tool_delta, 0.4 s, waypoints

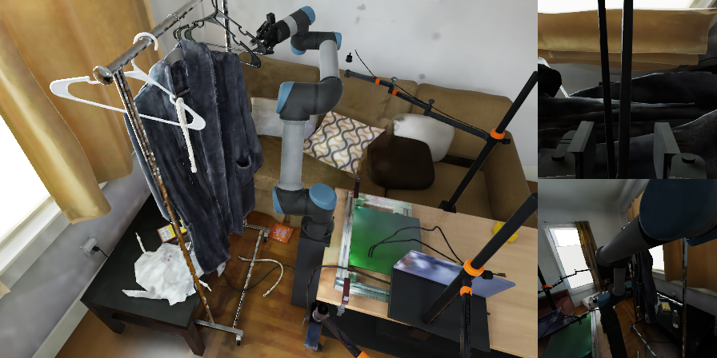R -56 501 1220, -76 20 -61, 13 98 17, 30. Camera 1932, 0 72 70, 100 0 0

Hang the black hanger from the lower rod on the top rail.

R511602494500499501501
